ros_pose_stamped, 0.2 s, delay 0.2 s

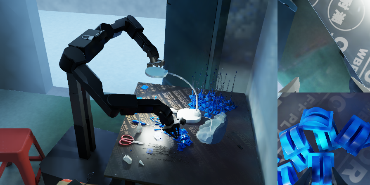R 650 -198 31, 52 -8 -85, -19 -98 -2, 23. L 338 385 73, 25 -11 -96, -42 -91 0, 59. Camera 880 -1461 1204, -29 77 -56, 94 35 0
right_pose: {position: {x: 0.6496, y: -0.1979, z: 0.0308}, orientation: {x: 0.957, y: -0.094, z: 0.275, w: 0.016}}
right_gripper: {position: 0.0230}
left_pose: {position: {x: 0.3380, y: 0.3853, z: 0.0726}, orientation: {x: 0.967, y: -0.214, z: 0.135, w: 0.028}}
left_gripper: {position: 0.0593}

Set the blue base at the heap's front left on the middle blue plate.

right_pose: {position: {x: 0.6489, y: -0.2083, z: 0.0281}, orientation: {x: 0.956, y: -0.083, z: 0.279, w: 0.022}}
right_gripper: {position: 0.0160}
left_pose: {position: {x: 0.3378, y: 0.3851, z: 0.0726}, orientation: {x: 0.967, y: -0.214, z: 0.135, w: 0.028}}
left_gripper: {position: 0.0602}
